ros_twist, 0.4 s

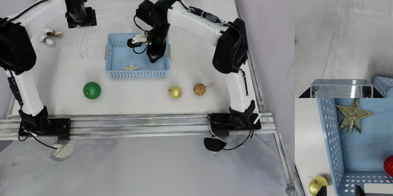R 260 -59 146, -14 15 -98, 98 -12 -16, 36. L 442 239 149, 42 7 -91, 13 -99 -1, 70. Camera -222 -19 876, 38 -1 -93, -3 -100 0

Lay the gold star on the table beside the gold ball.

right_twist: {linear: {x: 0.062, y: 0.058, z: -0.004}, angular: {x: 0.06, y: 0.06, z: -0.30}}
right_gripper: {position: 0.023}
left_twist: {linear: {x: 0.165, y: 0.220, z: -0.047}, angular: {x: 0.00, y: -0.01, z: 0.12}}
left_gripper: {position: 0.063}
